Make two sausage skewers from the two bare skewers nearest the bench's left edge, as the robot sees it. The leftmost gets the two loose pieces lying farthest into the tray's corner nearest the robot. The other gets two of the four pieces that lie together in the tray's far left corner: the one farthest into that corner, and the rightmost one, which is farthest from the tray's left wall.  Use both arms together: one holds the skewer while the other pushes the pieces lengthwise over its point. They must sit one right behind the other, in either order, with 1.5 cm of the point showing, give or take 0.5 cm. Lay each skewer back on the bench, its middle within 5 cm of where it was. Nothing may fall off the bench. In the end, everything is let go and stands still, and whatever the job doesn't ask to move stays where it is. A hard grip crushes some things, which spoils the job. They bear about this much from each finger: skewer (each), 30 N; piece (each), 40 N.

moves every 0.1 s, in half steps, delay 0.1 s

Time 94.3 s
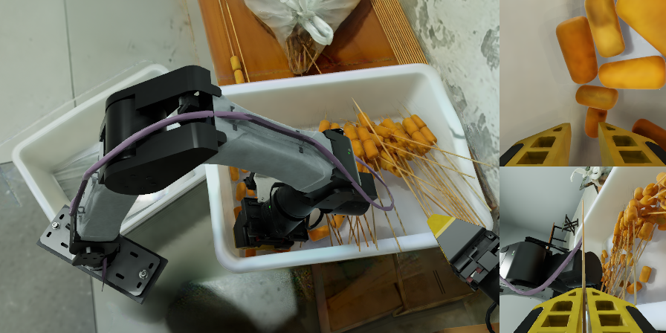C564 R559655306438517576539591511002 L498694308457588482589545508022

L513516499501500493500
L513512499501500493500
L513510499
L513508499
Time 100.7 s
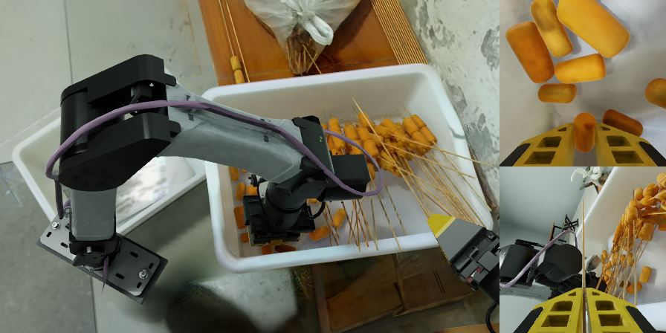C564 R559655306438517576539591512002 L506694310485597482598517513015

L537448516500496479500
L528424517500498484500
L519398522501500486500
L503386521501502490500
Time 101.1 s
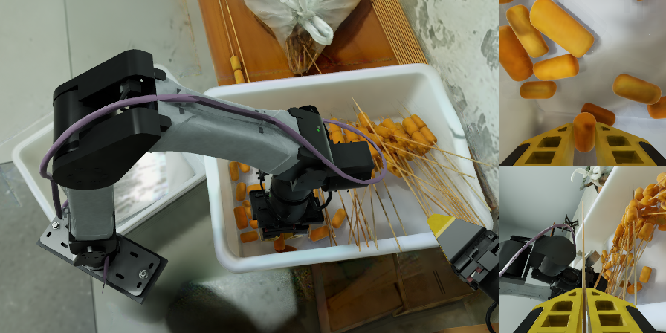C564 R559655306438517576539591512002 L511690312493598482598510515015

L489400517500504496500
L483410519501514497500
L481414524503522496500
L487426530505536493500
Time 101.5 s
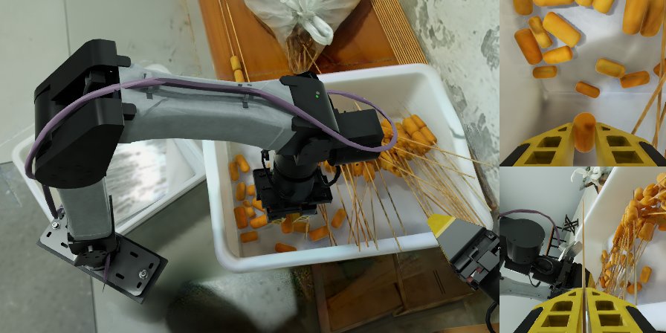C564 R559655306438517576539591512002 L512677315496598482599506513015

L492436534507546487500
L494450535510554485500
L496456539512558484500
L500458541514560483500
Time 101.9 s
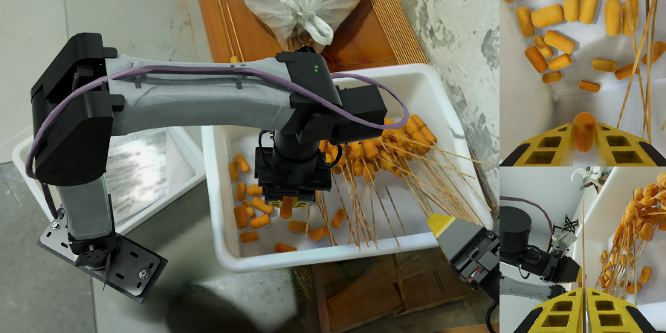C564 R559655306438517576539591512002 L512671319497598483600502494015

L504456544514562481500
L503458546514562481500
L501460547515562482500
L500462546515560482500
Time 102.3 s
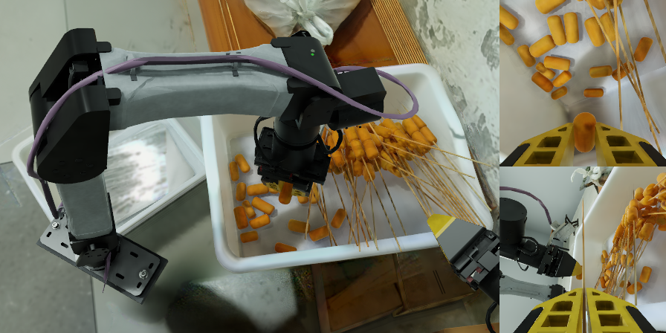C564 R559655306438517576539591512002 L512669324499599487595497468015

L500462541516554484500
L500464537515546485500
L502464529513534486500
L504464528513530486500
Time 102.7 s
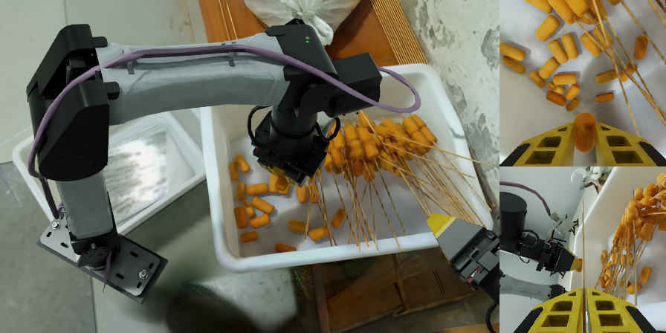C564 R559655306438517576539591512002 L512668329500600490583495445015

L504462528512528484500
L506462531514530483500
L507462533514530483500
L508464527514524483500
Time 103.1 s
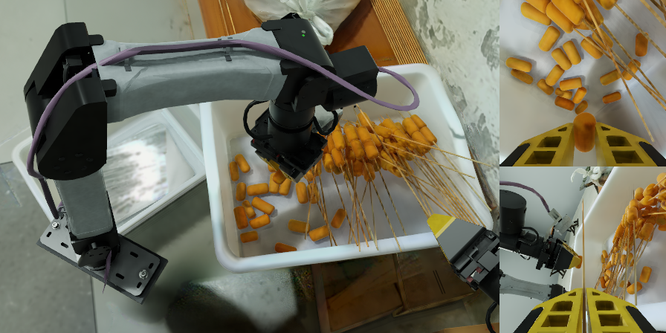C564 R559655306438517576539591512002 L511668331500600492576494435015

L510466522512516484500
L510466517510510485500
L509466516509506488500
L509468516509504488500
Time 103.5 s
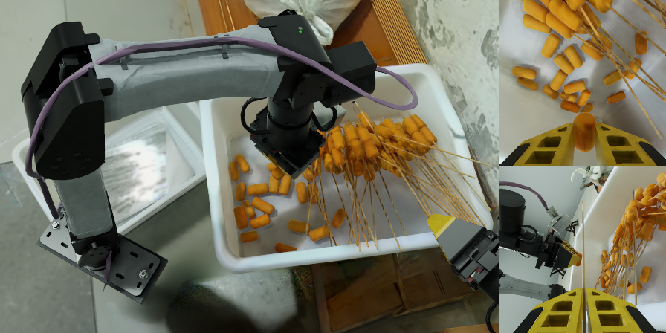C564 R559655306438517576539591512002 L511667332501600493572494431015

L509468516509504488500
L508472514508502489500
L505480509505502493500
L505492504
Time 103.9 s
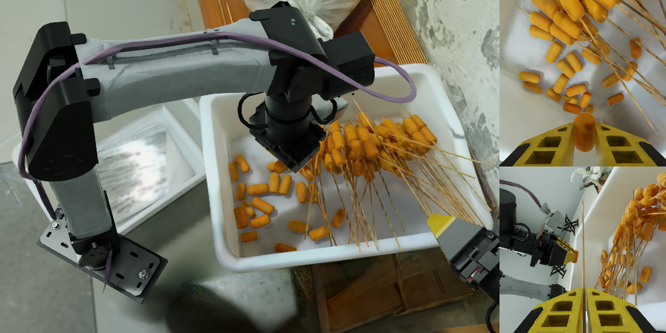C564 R559655306438517576539591512002 L512663334506600496570493429015

hold
L502504499
L502504499
L502504499
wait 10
L500500512503516498500
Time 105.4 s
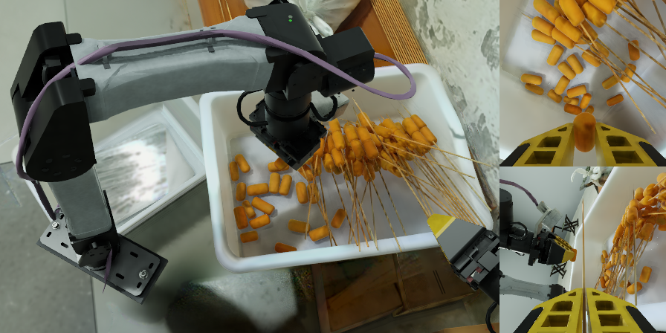C564 R559655306438517576539591512002 L512663334506600497570493429015

L499494523507532496500
L499492535510544494500
L498490542515552494500
L499488544517556493500
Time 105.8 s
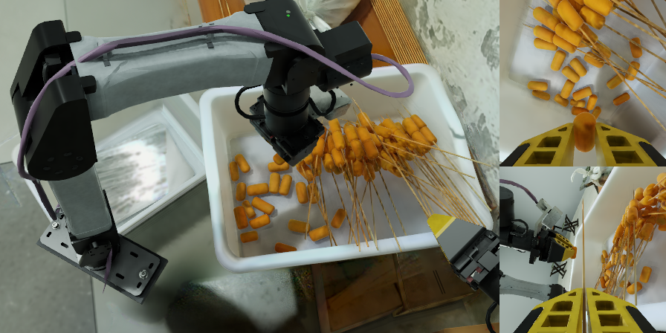C564 R559655306438517576539591512002 L512663337507600498560494421015

L500486541518560495500
L500484541519560494500
L501484543519560494500
L501484543519560494500
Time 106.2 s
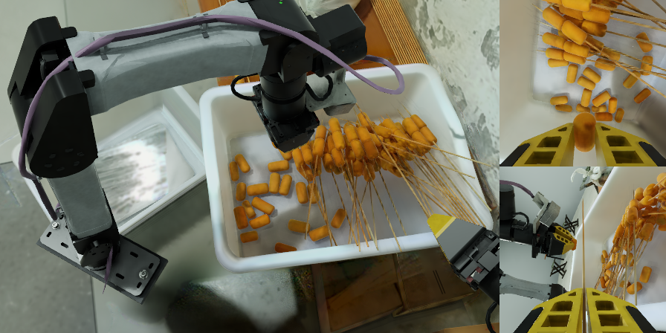C564 R559655306438517576539591512002 L512662342509600502537499407015

L501482543519560494500
L501480543522562495500
L503478542522562495500
L503476542522562495500
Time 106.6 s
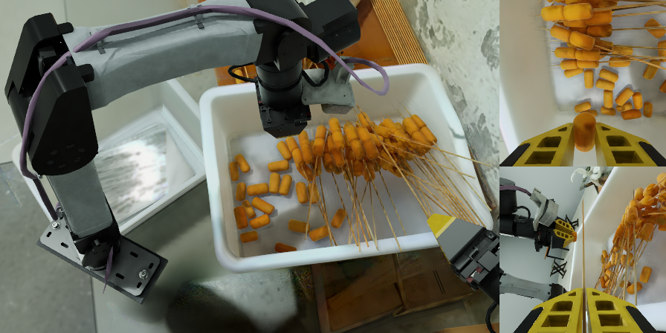C564 R559655306438517576539591512002 L512662348511599507510506401015

L504474544522560495500
L504474544523560496500
L503474542523560496500
L506476540523560496500
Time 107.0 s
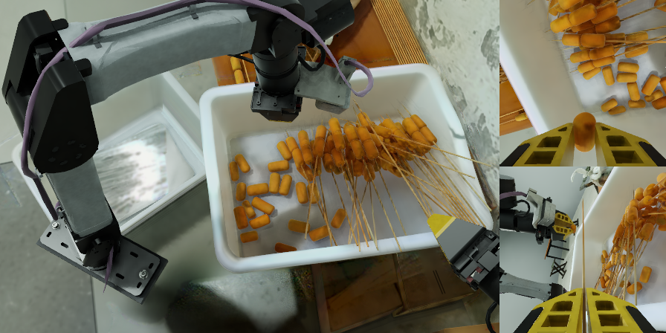C564 R559655306438517576539591512002 L512660355514598512483514403015

L507478537524560498500
R493500499 L518480531526560497500
R486500496500496500500 L525480525527560499500
R476500495500492500500 L534482520525558500500
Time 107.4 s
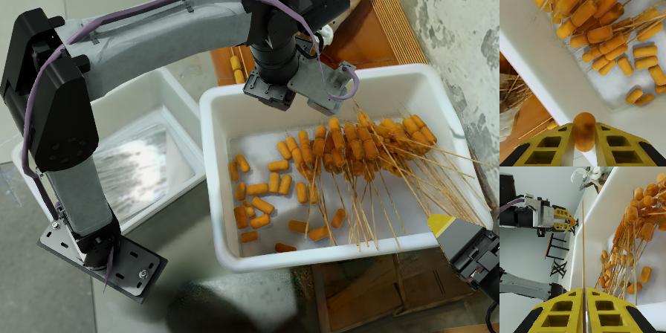C564 R559655306437517576539591512002 L513659360517597517453524415015

R468500492500490500500 L540484514525558500500
R468500492500490500500 L542490513523554501500
R478502494500492500500 L539498508521550504500
R486500496 L535498506518542504500
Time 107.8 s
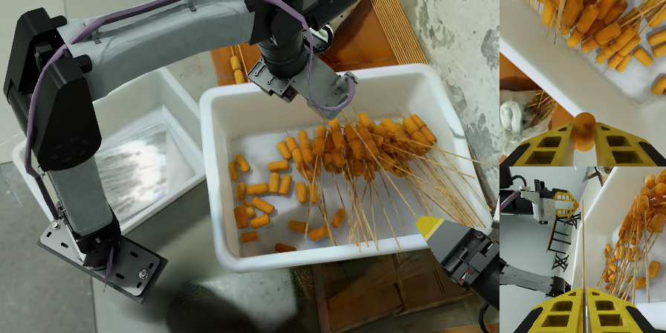C564 R555655305433517572539591514002 L517657362521595522436530430015

R491502496 L525496504514530501500
R492502498 L522494506512526500500
R495502498 L522494506512524500500
R497502499 L525496504512526500500
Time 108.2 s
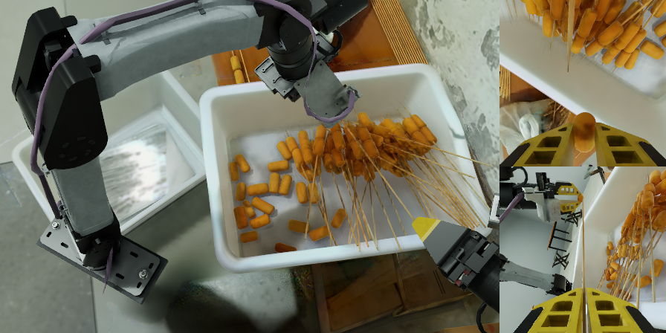C564 R554655305432517571538591515002 L520657363522594525425533443015

R497502499 L524498503512524500500
L522498502509522500500
R497504499 L517496502508516498500
R499504498 L513496502505510497500
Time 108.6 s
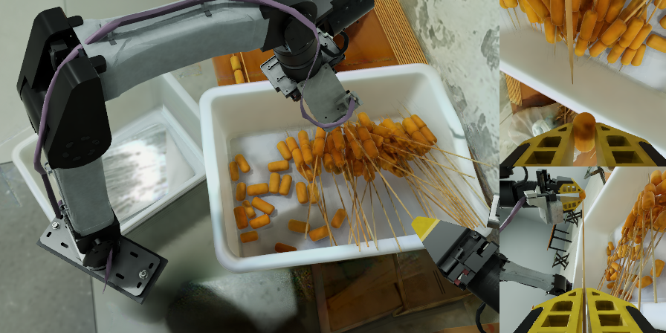C564 R554654305432517571539591515002 L522657363523594526419534452015

R499504498 L510496501503506498500
R501506497 L509498500
R499506498 L507498501
R499506498 L507498501
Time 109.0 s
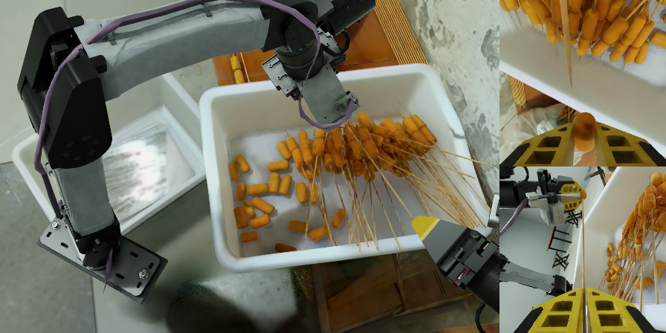C564 R554654305433517572539591515002 L523657363524593527418534455015

R499506498 L505498502
R499506498
R499504498
hold
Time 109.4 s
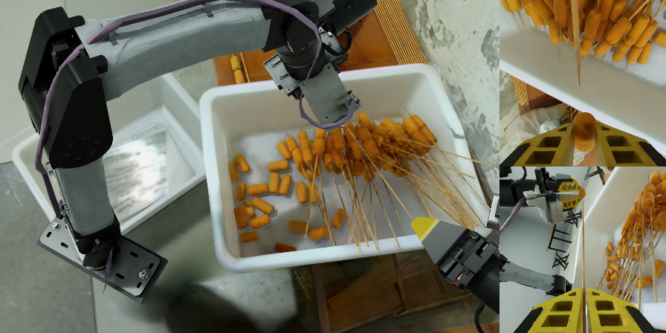C564 R554655305433517572539591515002 L524657364525593528418535456015

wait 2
L503502494
L506502490
L508502486
L510502485
L508502486
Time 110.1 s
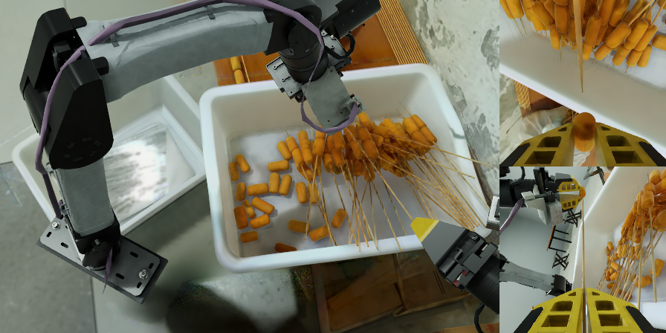C564 R554655305432517572539591515002 L525657362525593527417535457015

L504500491
L503500494
L502500495
L500500496
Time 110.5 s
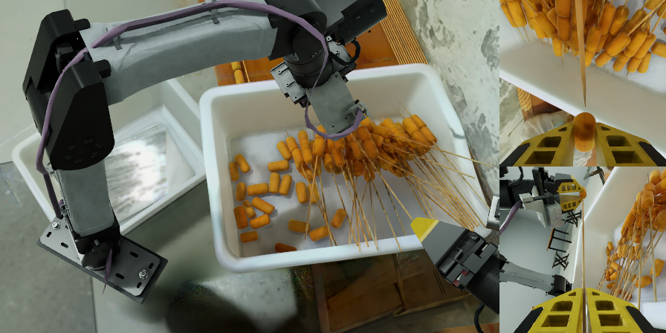C564 R554655305432517572539591515002 L526657360526593526417535458015

hold
L496500500
L495500503
L496500500
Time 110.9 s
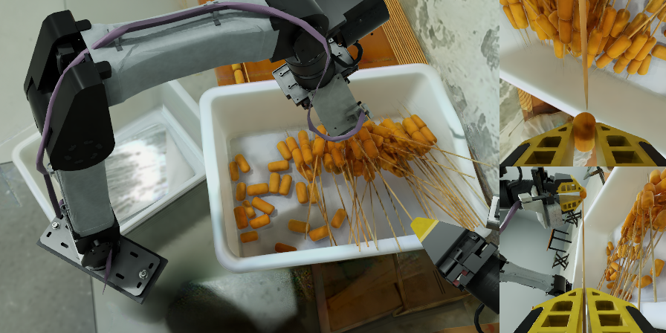C564 R554655305432517572539591515002 L527657359526593527417536457015

hold
hold
hold
hold
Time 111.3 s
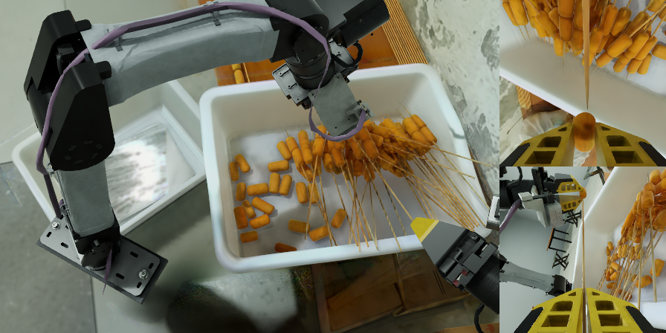C564 R554655305432517572539591515002 L527657360525593528418536456015

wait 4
L502500499
L503500496
L507498492
L509498488
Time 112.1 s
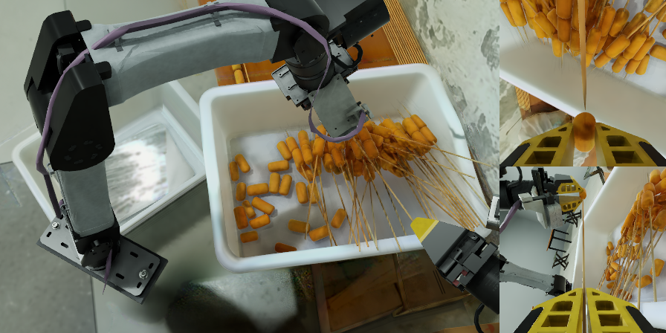C564 R554655305432517572539591514002 L527657359525593527417535456015

L513498482
L514500476
L516502471
L518504467
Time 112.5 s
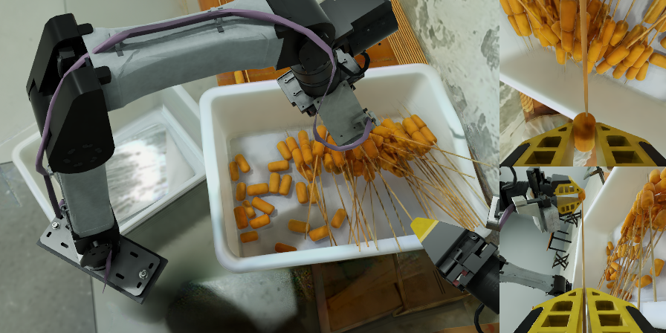C564 R553655305432517572539591514002 L529656355526593527417536457015

L518502467
L516502468
L512502477
L512502480
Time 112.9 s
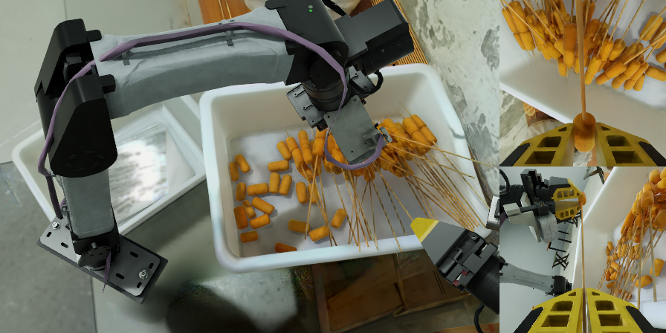C564 R553655305432517572539591514002 L532656350525593528417536457015

L510504481
L511504483
L511504483
L508502486
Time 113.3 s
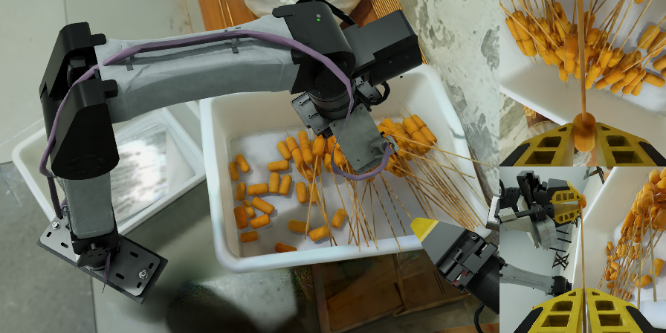C564 R553655305432517572538591514002 L533656347525593528417536457015

L508502486
L508502486
L508504486
L507504492
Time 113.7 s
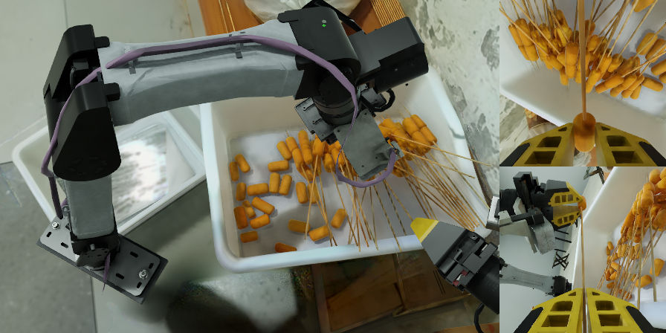C564 R553655305432517572539591514002 L534656345525593528417536457015

L504504495
L502504499
hold
hold
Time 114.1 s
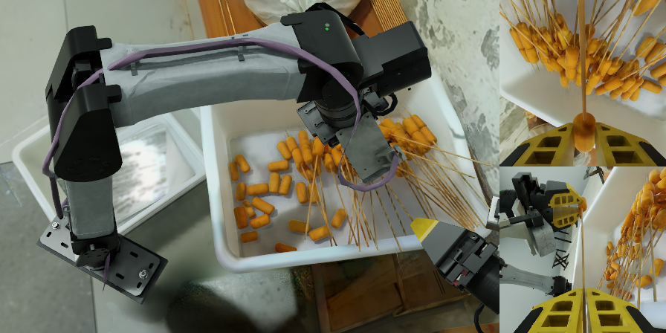C564 R553655305432517572538591514002 L535656344525593528417535456015

hold
hold
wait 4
L502500499499500498514
L502500499499500498505
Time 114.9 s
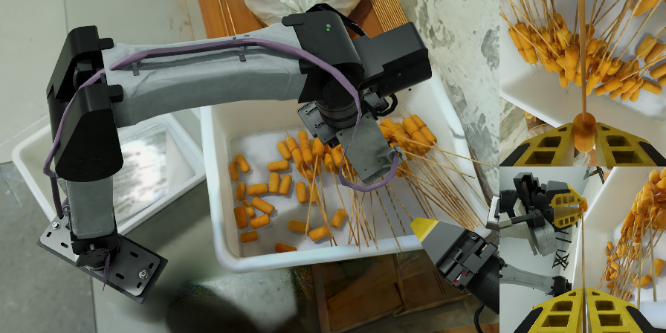C564 R553655305432517572538591514002 L535656344525593528417535456017

hold
L500500500500500500495
hold
hold
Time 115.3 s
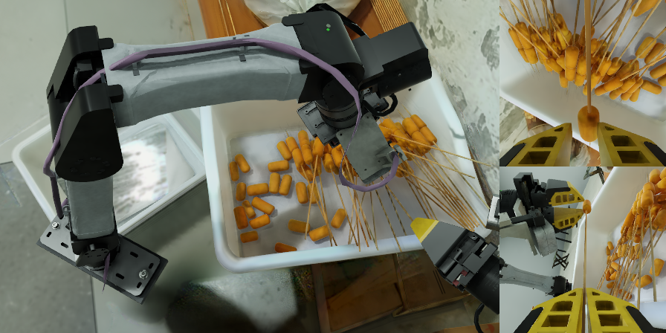C564 R553655305432517572538591514002 L535656344525593528417535456020

hold
L499494498
L498488497
L491474491497498499500
L483462486
L469454478493488499500
L457450471488482500500
L440452467482470501500
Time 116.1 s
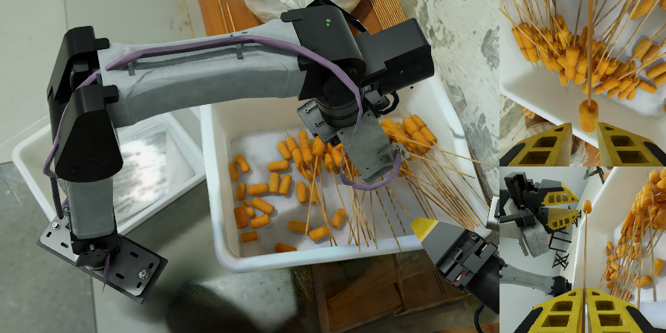C564 R553655305432517572538591514002 L534654343524593527419534453020

L430454465479462500500
L425466464477456499500
L426480461476454502500
L425498459474452503500
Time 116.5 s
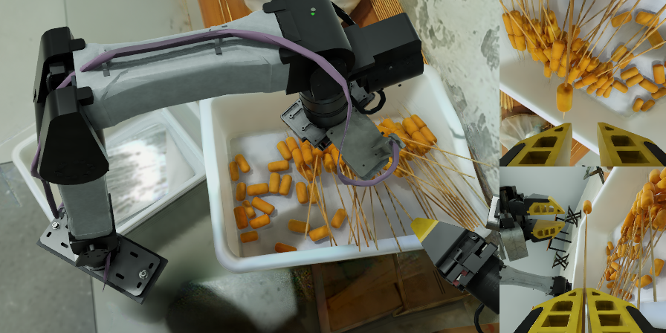C564 R553655305432517572538591514002 L526649338520596522428529437020

L423514456473452508500
L423522456474450510500
L426520457475450509500
L427520458477450508500
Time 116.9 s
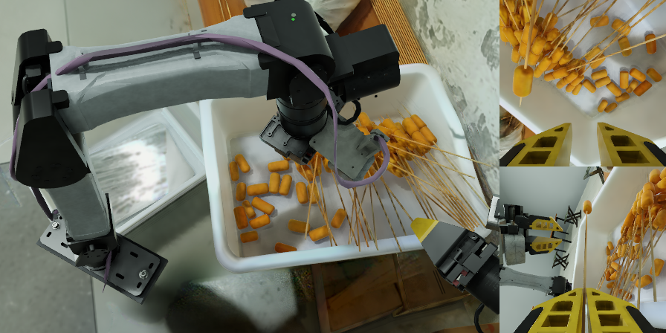C564 R553655305432517572538591514002 L517652333512598514445519419020

L429518459477450508500
L437524464480448509500
L440530467481448511500
L448542472482448512500
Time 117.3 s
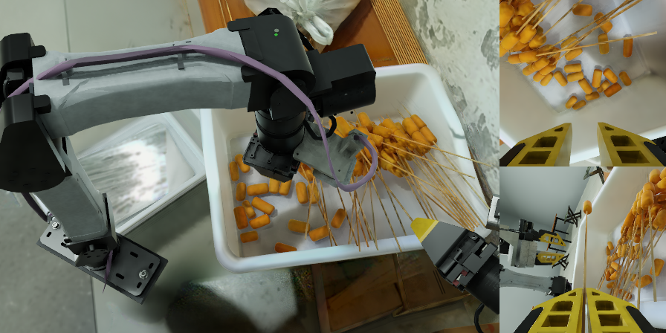C564 R553655305432517572538591514002 L508658327505600505469507405020

L454546475482448512500
L462550477483448511500
L468550479485450511500
L471556484487452510500
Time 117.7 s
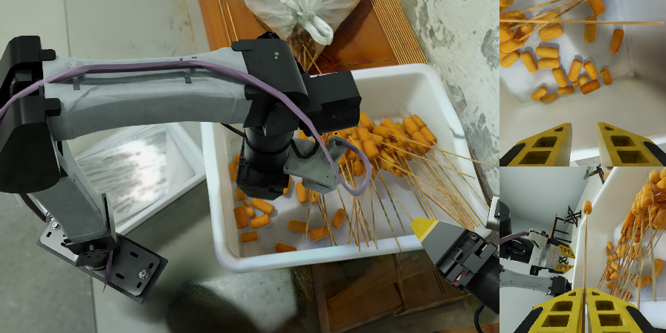C564 R553655305432517572538591514002 L502667323496600497492497400020

L475558489489458509500
L483548494492468507500
L489542497495478503500
L492540498497486502500
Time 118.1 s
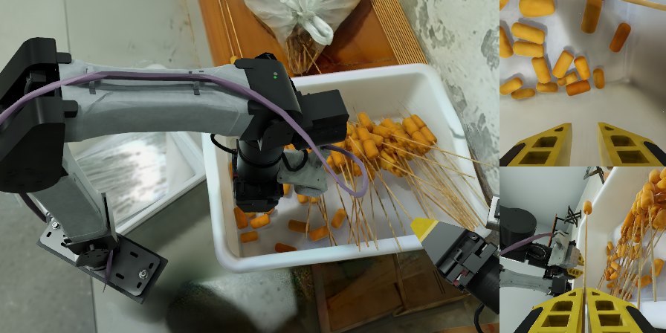C564 R553655305432517572538591514002 L500674322494600492508493401020

L490540499497490504500
L488536500498492505500
L489530501497492504500
L489522501497494504500
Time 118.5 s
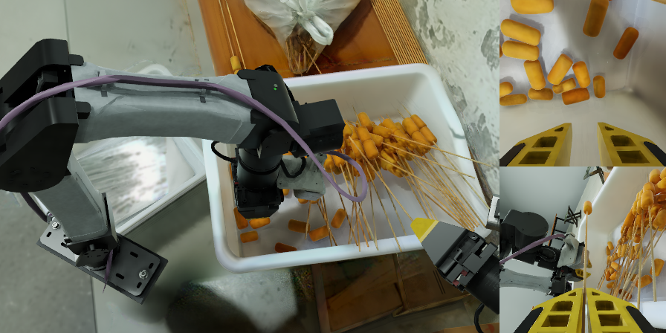C564 R553655305432517572538591514002 L500679321494599491513492401020

L488520500
L488520500
L486524499
L484524500499500507500
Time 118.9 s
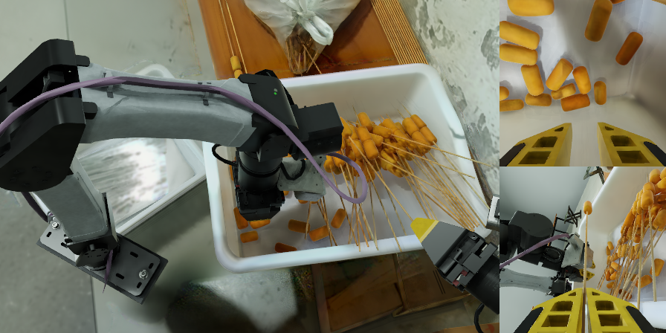C564 R553655305432517572538591514002 L500682321495599491515492401020

L485518502498500505500
L485512502
L484508500
L484506500498500505500
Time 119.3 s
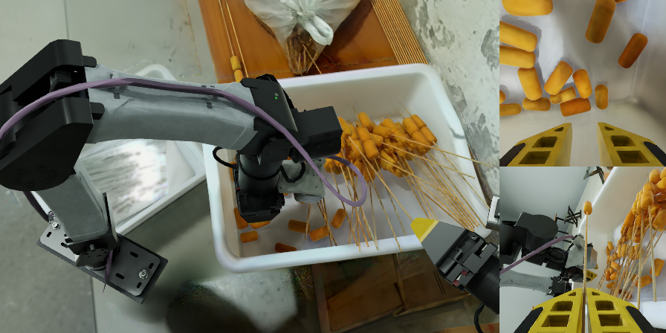C564 R553655305432517572539591514002 L500684321496599491515492401020

L482506501499500507500
L482506501499500507500
L484504500499500507500
L486504499
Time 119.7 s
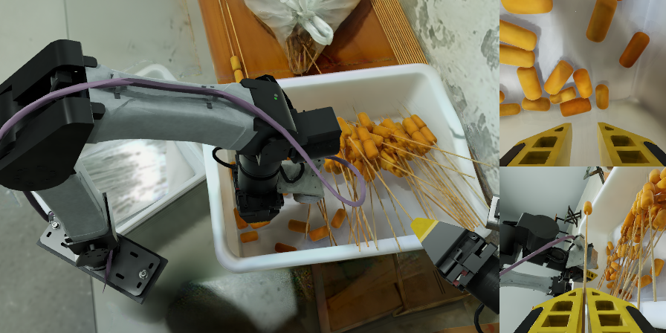C564 R553655305432517572538591514002 L500684321495599491515492401020

L490502499
L491500500
L496500500
hold
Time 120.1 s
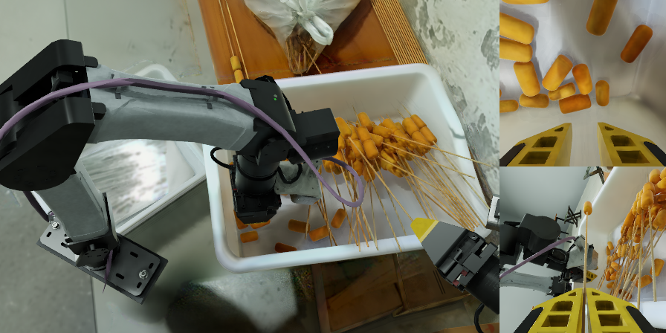C564 R553655305432517572538591514002 L498684321493599490515491402020

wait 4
L501504502
L500510500
L500526500
L499542498
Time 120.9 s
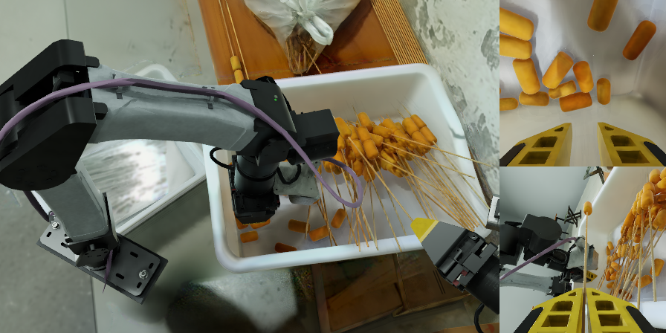C564 R553655305432517572538591514002 L497686321491599490515492402020

L503546494
L510542490502500495500
L520526482502500492500
L521514477501500490500
